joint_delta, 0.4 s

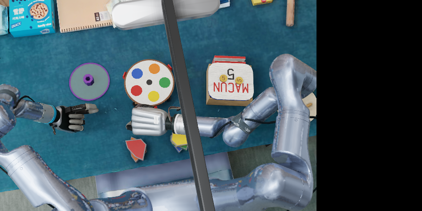R joints 69 -81 3 -121 -61 48 -79, 266 48 146, 20 9 -97, 4 99 10, 61, tips -12 92 131, -22 139 148, -30 85 92, -45 83 82, -60 78 70. L joints -66 -68 22 -65 155 51 146, 341 198 119, 25 -97 0, 2 0 -100, 24, tips -3 94 113, 16 115 143, 19 66 66, 34 65 59, 50 71 53. Camera -5 43 1221, 28 -4 -96, -15 -99 0

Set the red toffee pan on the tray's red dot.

R522448447646154436679507t500501499i500499500 L500498501503500501500507t500500499i500499500
